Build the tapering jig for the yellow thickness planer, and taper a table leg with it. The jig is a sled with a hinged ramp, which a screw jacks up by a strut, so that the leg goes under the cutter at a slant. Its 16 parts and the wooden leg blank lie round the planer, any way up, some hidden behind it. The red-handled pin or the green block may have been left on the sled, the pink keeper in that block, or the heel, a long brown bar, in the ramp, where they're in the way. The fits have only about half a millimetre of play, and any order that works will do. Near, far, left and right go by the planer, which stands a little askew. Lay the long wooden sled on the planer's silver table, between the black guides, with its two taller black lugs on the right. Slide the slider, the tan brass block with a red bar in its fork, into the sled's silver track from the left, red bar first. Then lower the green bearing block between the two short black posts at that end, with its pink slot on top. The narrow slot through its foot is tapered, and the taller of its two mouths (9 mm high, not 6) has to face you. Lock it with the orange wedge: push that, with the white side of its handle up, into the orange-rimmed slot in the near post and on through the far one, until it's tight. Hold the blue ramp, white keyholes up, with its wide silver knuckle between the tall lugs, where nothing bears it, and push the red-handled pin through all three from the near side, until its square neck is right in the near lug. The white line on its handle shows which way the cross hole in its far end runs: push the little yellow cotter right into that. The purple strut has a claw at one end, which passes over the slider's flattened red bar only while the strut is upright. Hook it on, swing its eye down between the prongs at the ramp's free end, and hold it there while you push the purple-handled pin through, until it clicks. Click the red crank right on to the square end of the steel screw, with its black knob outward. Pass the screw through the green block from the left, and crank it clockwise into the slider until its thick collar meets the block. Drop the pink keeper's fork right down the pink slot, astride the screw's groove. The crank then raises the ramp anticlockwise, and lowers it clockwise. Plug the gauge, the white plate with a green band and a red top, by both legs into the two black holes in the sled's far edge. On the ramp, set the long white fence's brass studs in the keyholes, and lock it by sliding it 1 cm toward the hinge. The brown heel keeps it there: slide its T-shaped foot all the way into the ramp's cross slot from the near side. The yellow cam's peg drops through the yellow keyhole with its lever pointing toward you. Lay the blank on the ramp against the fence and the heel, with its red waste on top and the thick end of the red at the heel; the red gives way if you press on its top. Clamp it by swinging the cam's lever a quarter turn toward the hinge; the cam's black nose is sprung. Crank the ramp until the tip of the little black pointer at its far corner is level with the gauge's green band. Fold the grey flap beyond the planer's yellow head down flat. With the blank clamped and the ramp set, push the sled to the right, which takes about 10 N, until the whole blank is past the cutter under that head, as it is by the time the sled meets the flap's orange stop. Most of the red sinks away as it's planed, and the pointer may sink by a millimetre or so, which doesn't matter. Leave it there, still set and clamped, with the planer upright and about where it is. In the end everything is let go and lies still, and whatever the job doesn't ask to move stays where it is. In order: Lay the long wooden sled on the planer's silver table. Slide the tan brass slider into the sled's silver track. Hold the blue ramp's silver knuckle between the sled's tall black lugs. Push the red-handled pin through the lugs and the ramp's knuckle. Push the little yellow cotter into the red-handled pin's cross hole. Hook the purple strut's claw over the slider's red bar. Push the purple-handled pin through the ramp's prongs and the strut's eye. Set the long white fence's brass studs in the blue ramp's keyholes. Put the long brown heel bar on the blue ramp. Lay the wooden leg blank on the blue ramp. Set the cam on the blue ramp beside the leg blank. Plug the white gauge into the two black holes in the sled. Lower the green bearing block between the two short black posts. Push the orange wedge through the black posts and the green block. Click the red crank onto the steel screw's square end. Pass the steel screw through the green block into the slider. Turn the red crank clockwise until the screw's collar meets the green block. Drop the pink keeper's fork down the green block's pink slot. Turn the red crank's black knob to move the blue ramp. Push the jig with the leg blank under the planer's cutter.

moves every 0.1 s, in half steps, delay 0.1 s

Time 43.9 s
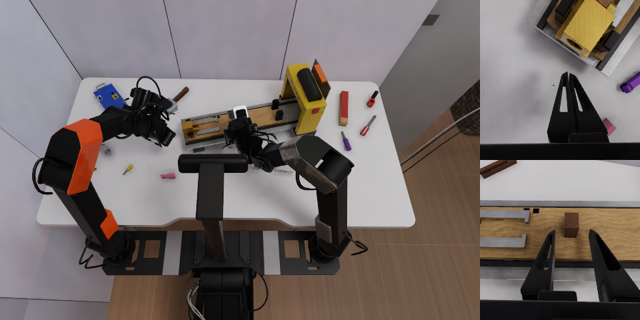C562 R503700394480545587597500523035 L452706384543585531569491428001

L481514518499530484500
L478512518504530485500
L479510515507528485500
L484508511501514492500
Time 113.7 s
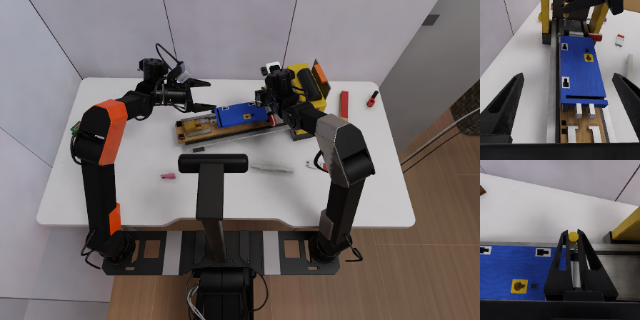C562 R528684416480553582597500523009 L486681407594527519522490403096

R506524505 L519534562510512483500
R505528504 L518536568513512484500
R504522502 L518558561511512488500
R504510502 L519566552511512488500
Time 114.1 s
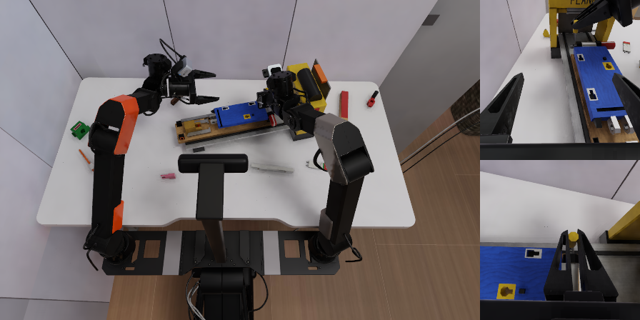C562 R529687417481553582597499523009 L489683417598514512512499401096

R501504502 L518564546511510488500
L512554531504506492500
L511550519504506495500
L511542512505506494500
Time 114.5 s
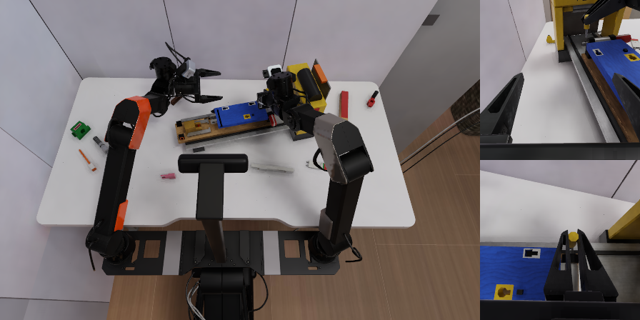C562 R529687417481553582597499523009 L492691423600506507507505400096

L511536509505506494500
L512536506505506497500
L512532506503506498500
L511526505502504496500
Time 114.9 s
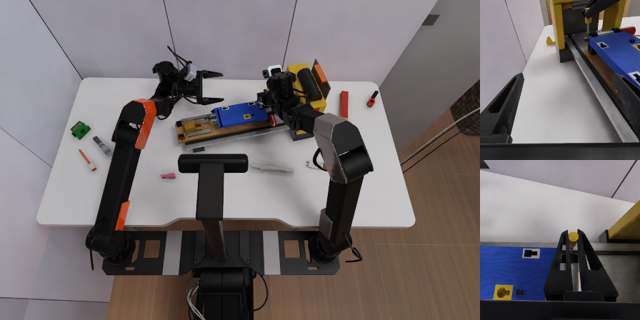C562 R529688417481553582597499523009 L493694425600502504504510401096

L509526506504504495500
L509528503505504497500
L509526503
L507518500
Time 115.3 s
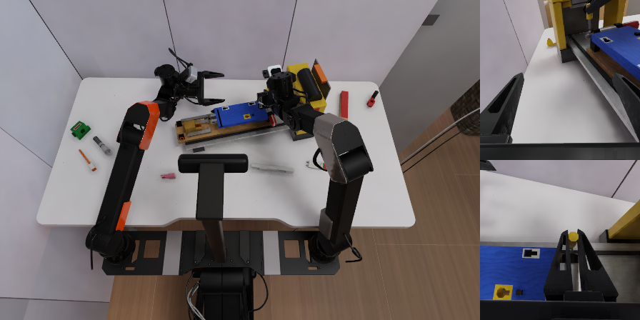C562 R529688417481553582597499523009 L494697427600500503503513401096

L508510497
L507506495
L507504495
L505504497
L505504497
L505504497
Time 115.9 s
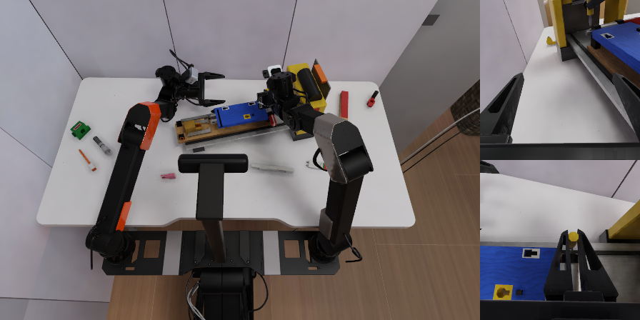C562 R529688417481553582597499523009 L494698426600500502502513401096

L503504498
hold
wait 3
R499498498503500498492
R499496498504500499492
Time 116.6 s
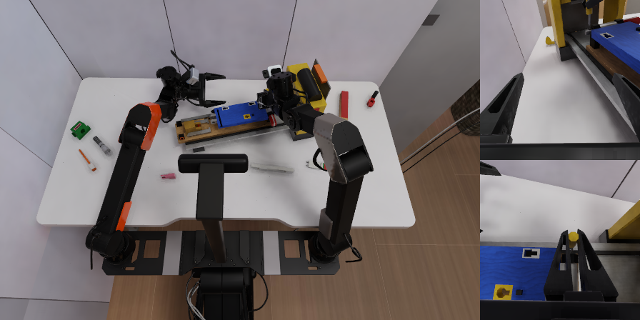C562 R529688417481553583597499523009 L495698426600500502502513401096

R499502496
R499508498
R500508500
R500508500
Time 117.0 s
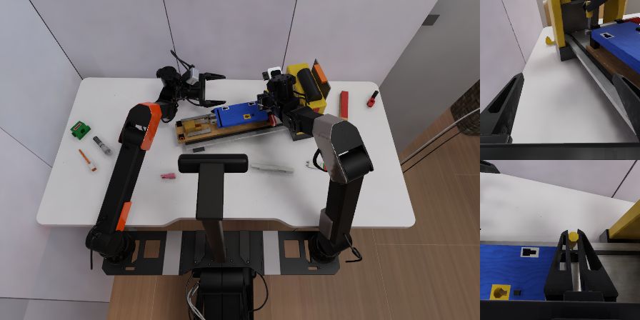C562 R529689417481552583597499523009 L495698426600500502502513401096

R500508500
R499512498
R500510500
R500506500
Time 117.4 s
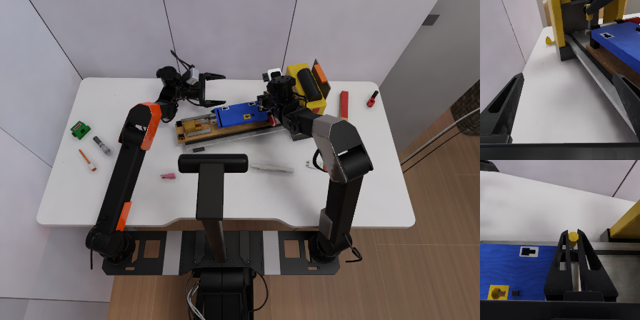C562 R529690417481552583597499523009 L495698426600500502502513401096

hold
hold
hold
R500508500
R503512500
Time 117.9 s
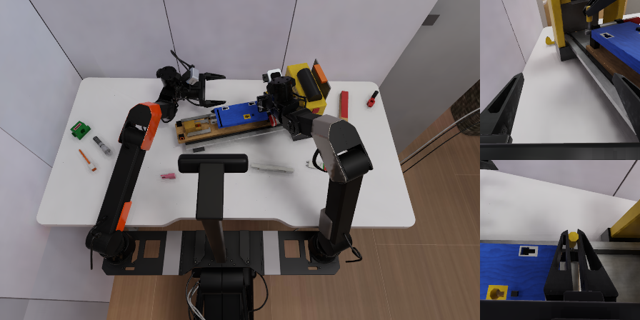C562 R529691417481552583597499523009 L495698426600500502502513401096

R503518500502500499492
R503514500
R500514500
R500514500
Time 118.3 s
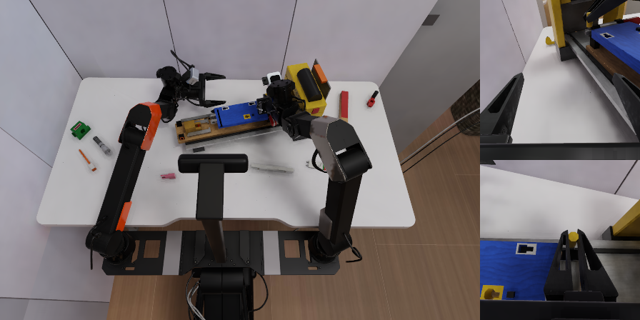C562 R529693417481551584597499523009 L495698426600500502502513401096

R500510500
R500506500
hold
hold
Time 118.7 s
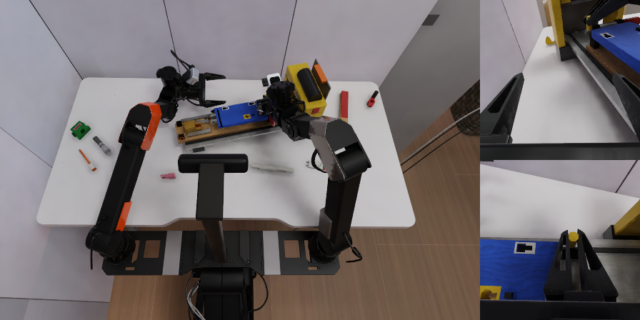C562 R529694417481551584597499523009 L495698426600500502502513401096

R500502500499502498516
R500502500499502498516
R500502500500500500512
hold
hold
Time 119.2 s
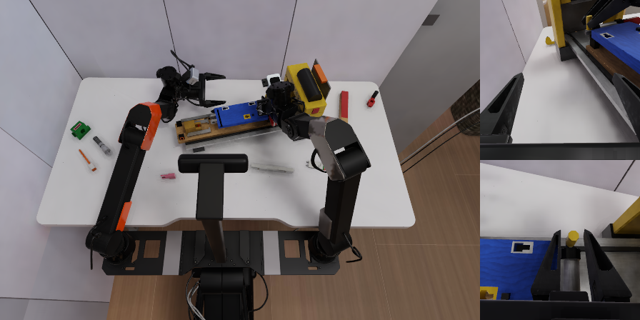C562 R529695417482551584597498522024 L495698426600500502502513401096

hold
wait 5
R503488481 L489476498487492499500
R506478459 L481452497473482499500
R510466442497500500500 L482432488470480499460
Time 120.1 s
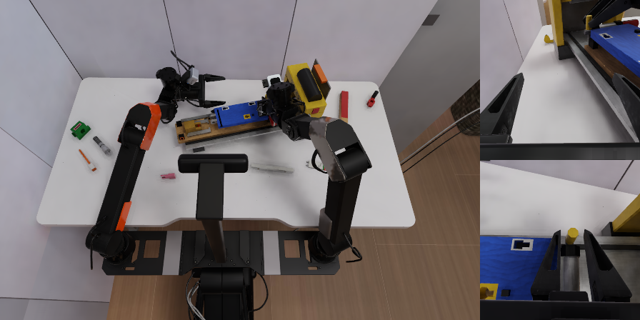C562 R530695414482553583597498522024 L494698426600501506506501400096

R513458435496502501500 L489418481472482498460
R518456431496504501500 L493428480476484497460
R521458429497506500500 L497442482479488498475
R521462429496506498500 L500452483480490499488
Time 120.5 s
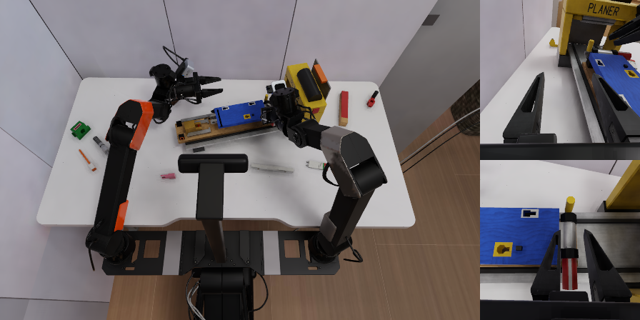C562 R533690401485557581598498519024 L492687423598502517517481403042

R523464428496504498500 L502458486478490500500
R524466430497504500500 L504460485477490499500
R526466428497506500500 L506462484479490498500
R530468431497506500500 L506468484478490500500
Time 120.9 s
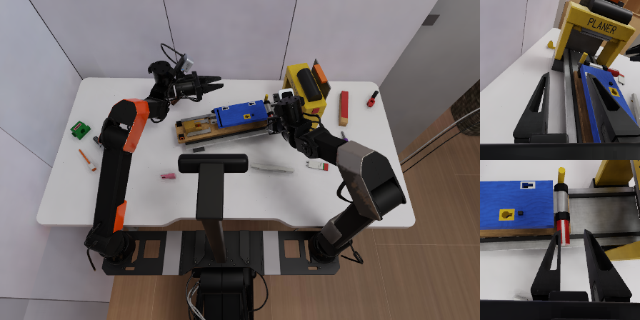C562 R538685388490561578599496515024 L492682421597505524524465409039

R534470433498506501500 L507470485477492499500
R536472433498506501500 L509468484477492499500
R543474436500506500500 L510470486478492500500
R549476441501506502500 L511470485478492500500
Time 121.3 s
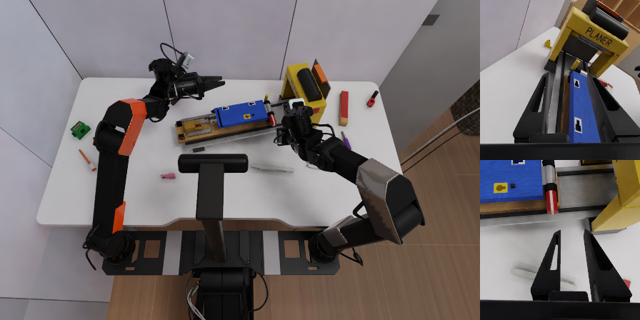C562 R545682375494564577599496511024 L494679419595510528529450419039

R553478443501508502500 L511470485477492499500
R558482447500508503500 L513470484477492499500
R562488449500508503500 L515472483478490500500
R563490451501508504500 L515474483480492499500
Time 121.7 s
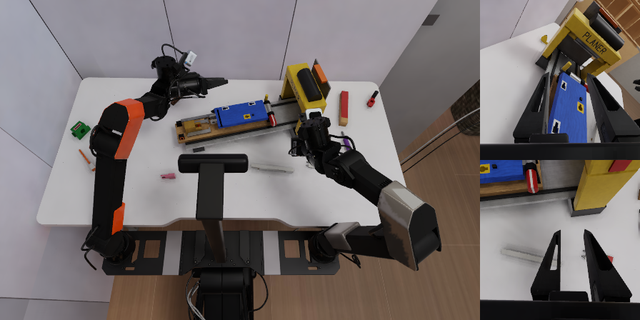C562 R555680365498565576600496506024 L496676417593515532534436431039

R562496449502508503500 L515474480480494499500
R563498451505508504500 L513476481478492500500
R561502450503508505500 L513478481477492502500
R560504446508510504500 L514478478477492502500
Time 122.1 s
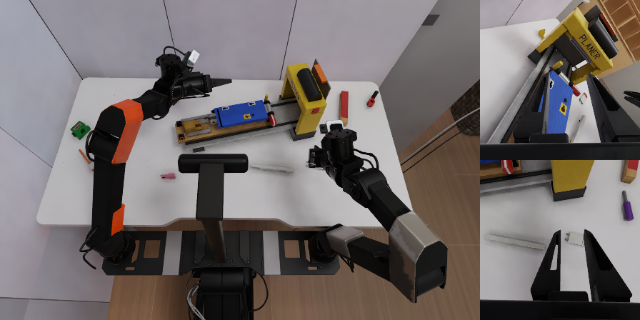C562 R567681356499566575600498503024 L499673413592521534538425445039

R556508444514510502500 L514478478477492502500
R552508442516510501500 L513480476480492502500
R533500463513508501500 L515478473475490503500
R517494486507508500500 L518480466468488503500
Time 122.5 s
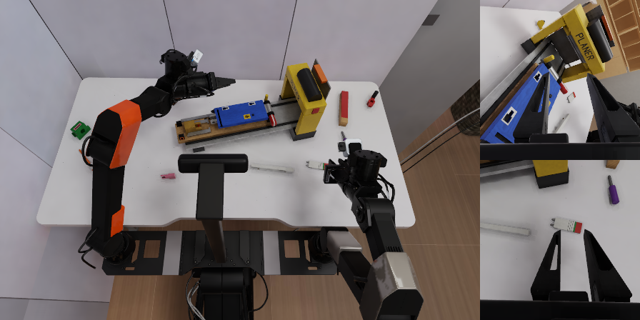C562 R576683347502561579600500497024 L501672410589530536542417463039

R500496497 L517478459466488504500
L515480455467488506500
L513482452469488507500
L512484450469488507500
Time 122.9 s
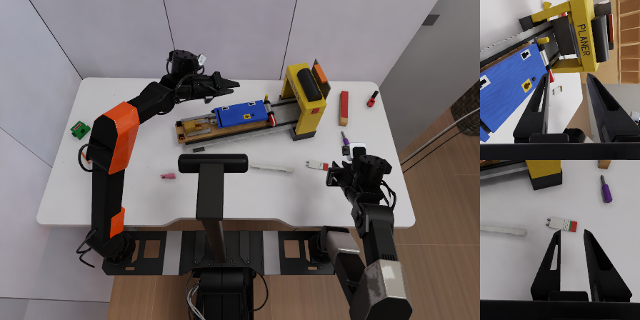C562 R576683346502560580600500497024 L504670402584542535548413490039

L508486448469486507500
L505488448470486509500
L500492444468486510500
L497494443469486512500
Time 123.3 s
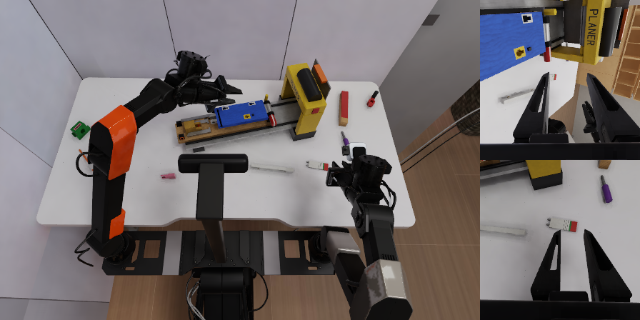C562 R576683346502560580600500498024 L505669392577555531553417517039

L492498442470484513500
L490500441470484513500
L486506441470484513500
L483510444471482515500
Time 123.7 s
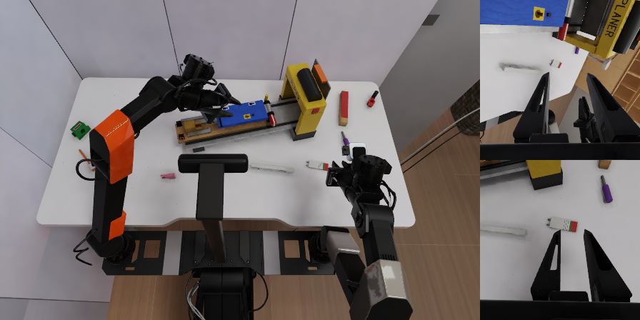C562 R576683346502560580600500498024 L503671381568569526556429542039

L478514447473480517500
L476514448474480516500
L472518453474480516500
L469520456475480517500
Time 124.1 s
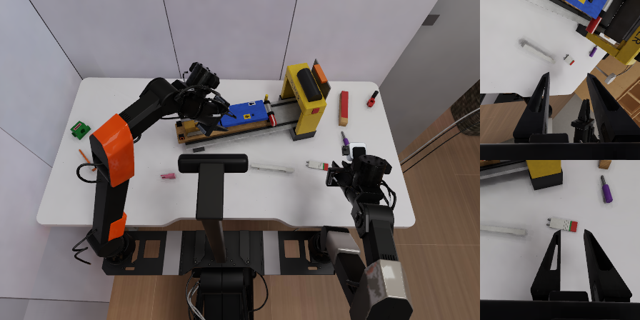C562 R576683346502560580600500498024 L499675371556580520555446563039

L466524462475478517500
L466530465475476517500
L465540474478474518500
L461546479478474518500
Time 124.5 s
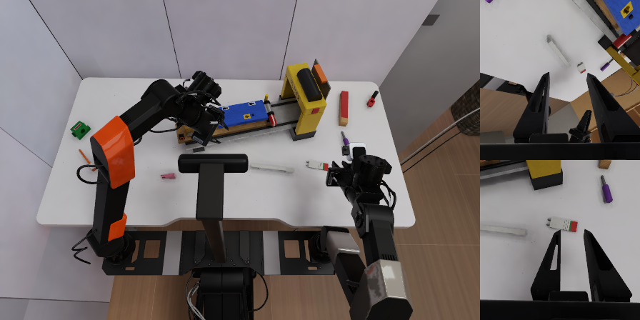C562 R576683346502560580600500498024 L493681365544589515547464581039

L461552483477474516500
L460556489478472513500
L458560495480472509500
L458562500481474508500
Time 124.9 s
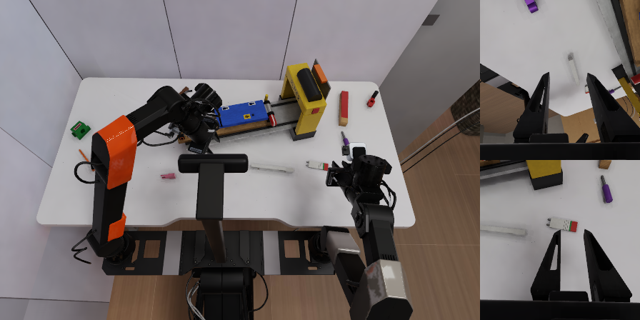C562 R576683346502560580600500498024 L486693362533594507533482593039

L464548501487480506500
L464548498488482504500
L462550495490480502500
L459550494490482502500
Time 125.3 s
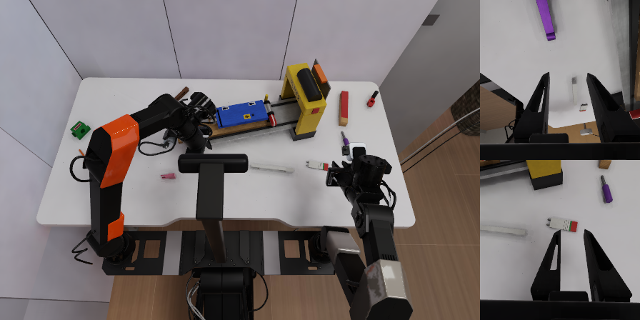C562 R576683346502560580600500498024 L480704362529596502520491598039

L468538496491486501500
L472528498494488502500
L478522496496490501500
L479518495497492500500
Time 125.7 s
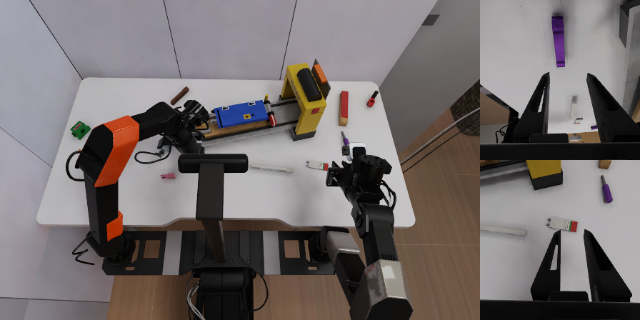C562 R576683346502560580600500498024 L475711361528596500512497599039

L483514497497494500500
L486510498497494500500
L487510499
L487510499498496501500
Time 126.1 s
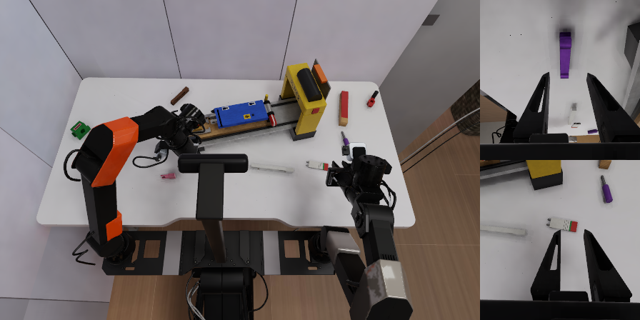C562 R576683346502560580600500498024 L473714360528596499509499600039

L487510499498494501500
L490508500
L492504499
L496498501
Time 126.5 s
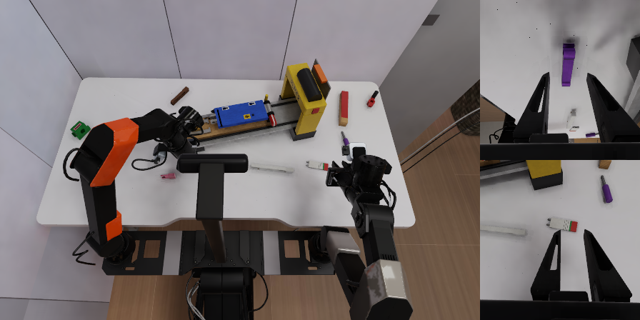C562 R576683346502560580600500498024 L471716359528596498507500600039

L497496502
L497498502
L496498501
hold
hold
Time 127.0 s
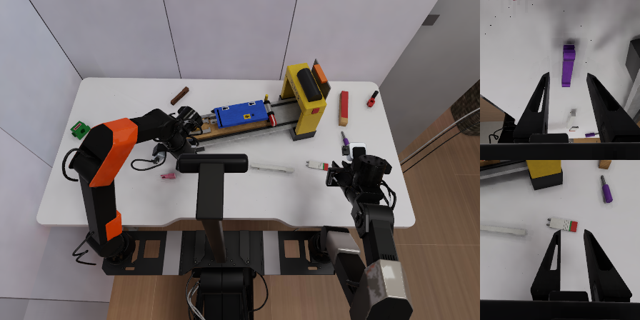C562 R576683346502560580600500498024 L471716359528596499506499600039

hold
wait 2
L509510499
L514518500498502501500
L513520498
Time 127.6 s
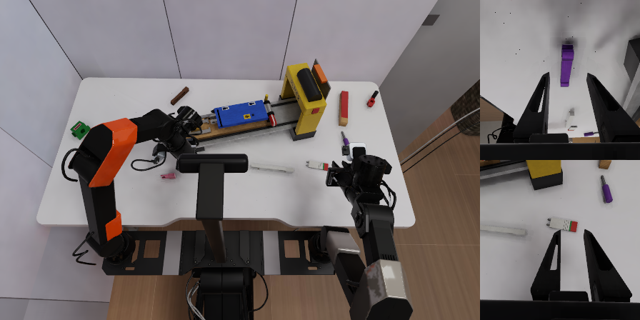C562 R576683346502560580600500498024 L471716360528596499506499600039

L512522496
L510522498
L508520497
L507520495498500504491
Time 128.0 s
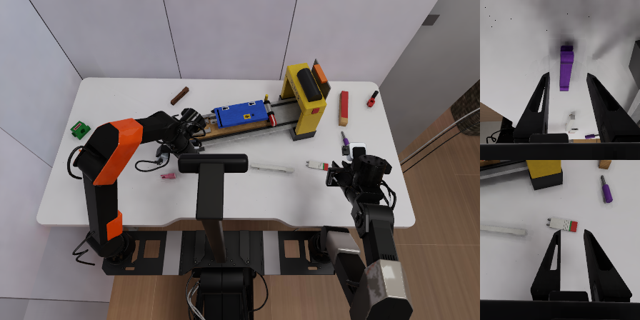C562 R576683346502560580600500498024 L473719360528596499507499600039

L507520495498500504491
L508520494498502501495
L505516497
L502510496498500501469
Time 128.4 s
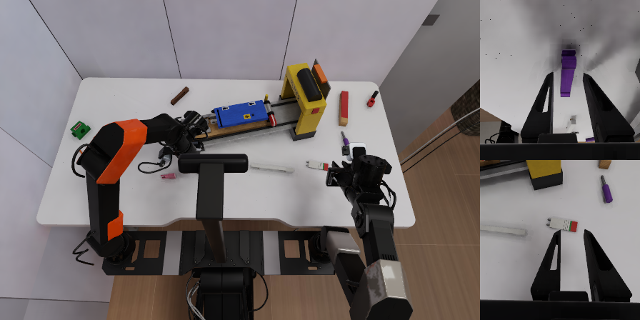C562 R576683346502560580600500498024 L474722360528596498506500600031

L502506496500500503469
L502504496500502503484
L502504496498502501490
L503504498500502500490
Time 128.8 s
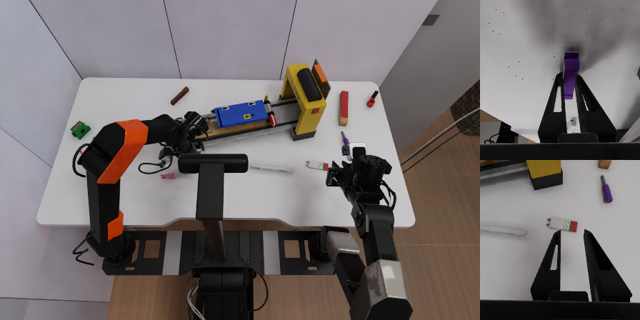C562 R576683346502560580600500498024 L474722359528596498506500600011

L502504499500500500490
L502504499
L500504497
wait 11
R516520516503496500500 L499488498
R532540532503494500500 L499474498500502500490
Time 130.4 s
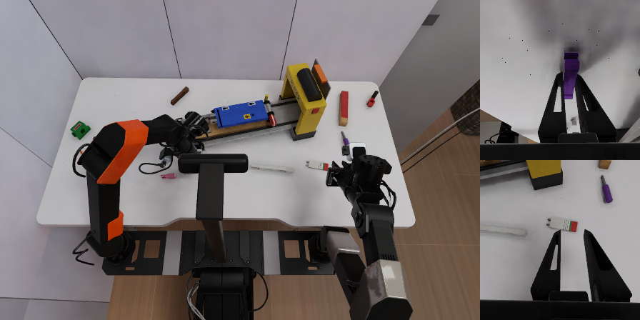C562 R575683348498558582600499503024 L474722359528596498507500600011

R553556534498504501500 L498464501
R548560537497498502519 L499462506507510495490
R546560538498498504519 L496464505511520495490
R545560537496498505510 L491468504513520494490
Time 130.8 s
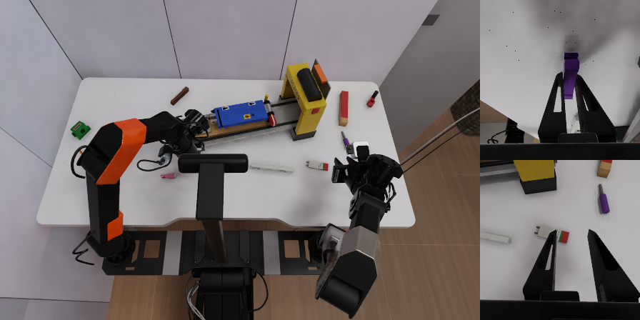C562 R584692355497556583600498505041 L474718358527596497515499599011

R542562536498496504500 L492470506514520492490
R543562538498494504500 L493472507516520491490
R541564535496494505500 L494474509513518491490
R542564536497496507500 L494474509515520490490
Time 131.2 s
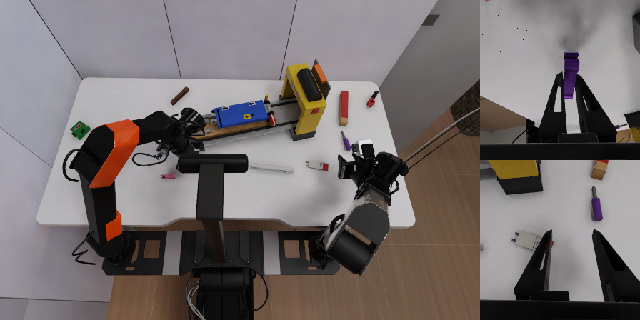C562 R592700363493554584599497510042 L473715359530595500531490595011

R542566536497496507500 L494476509516520491490
R540566533495494506500 L493476507516518491490
R541566535495494506500 L494474509515518490490
R543564538499494506500 L495474511516520489490
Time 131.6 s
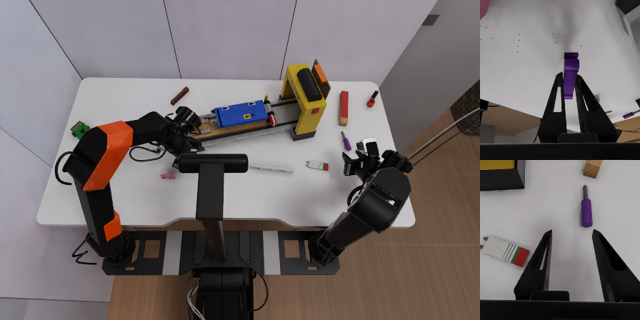C562 R599710370489553584599498515042 L472713360535594503545481587011

R543562538499494506500 L496474512516518489490
R526546521496498505500 L496472512519522489490
R512526506 L498468514522526487490
R503508500 L499466516526526484490
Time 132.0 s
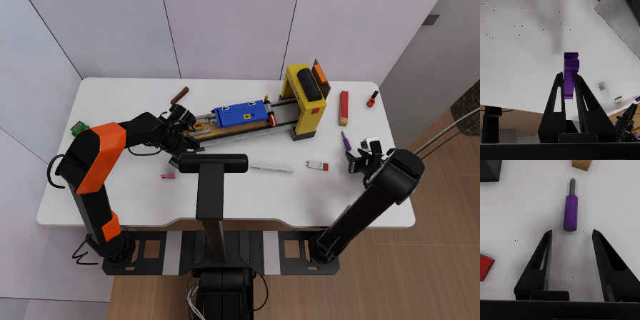C562 R604717375485553584598500518042 L473710361542591507558468575011

L497466517527526483490
L497466517527526483490
L495464518529524485490
L497464519529522485490
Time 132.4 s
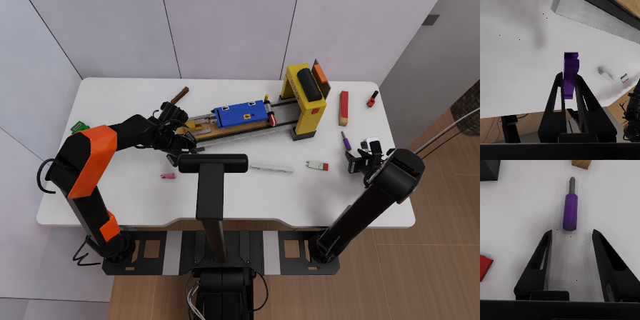C562 R605717375485553584598500518042 L473706364552585512568451554011

L498464518529524485490
L498464518530524487490
L498466521531522485490
L498464521531520485490
